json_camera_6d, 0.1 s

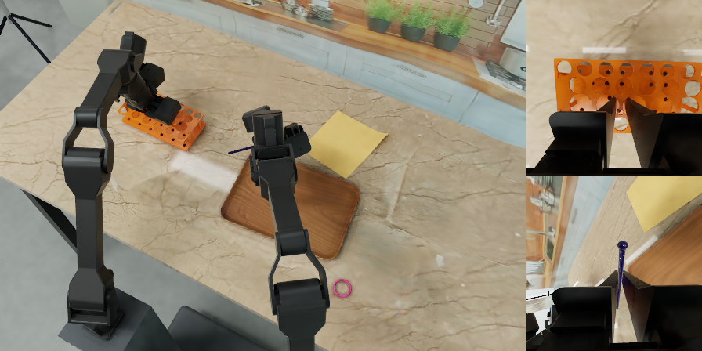R 14 -76 1107, 0 -31 95, 35 89 29, 4. L -285 -162 1249, 11 31 95, 88 41 -24, 10. Camera 1036, 0 -52 -86
{"right": {"position": [0.014, -0.076, 1.107], "rotation": [0.937, -0.334, -0.107, 0.350, 0.889, 0.295], "gripper": 0.004}, "left": {"position": [-0.285, -0.162, 1.249], "rotation": [0.458, -0.860, 0.224, 0.882, 0.408, -0.237], "gripper": 0.010}}

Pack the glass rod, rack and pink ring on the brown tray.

{"right": {"position": [0.047, -0.054, 1.113], "rotation": [0.995, -0.093, 0.021, 0.090, 0.987, 0.131], "gripper": 0.000}, "left": {"position": [-0.285, -0.162, 1.249], "rotation": [0.457, -0.860, 0.225, 0.882, 0.407, -0.238], "gripper": 0.000}}
